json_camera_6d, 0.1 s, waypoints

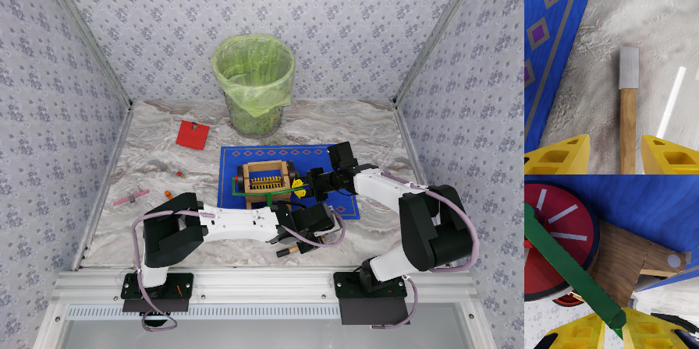R 112 47 858, -73 21 65, 19 98 -11, 10. L 155 182 809, 46 28 84, 33 82 -46, 32. Camera 853, -1 -50 -87
{"right": {"position": [0.112, 0.047, 0.858], "rotation": [0.658, -0.045, 0.752, 0.189, 0.976, -0.107], "gripper": 0.010}, "left": {"position": [0.155, 0.182, 0.809], "rotation": [0.822, -0.492, -0.287, 0.334, 0.824, -0.458], "gripper": 0.032}}

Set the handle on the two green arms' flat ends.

{"right": {"position": [0.113, 0.045, 0.858], "rotation": [0.665, -0.050, 0.745, 0.189, 0.976, -0.104], "gripper": 0.000}, "left": {"position": [0.170, 0.193, 0.816], "rotation": [0.820, -0.485, -0.305, 0.310, 0.823, -0.476], "gripper": 0.032}}
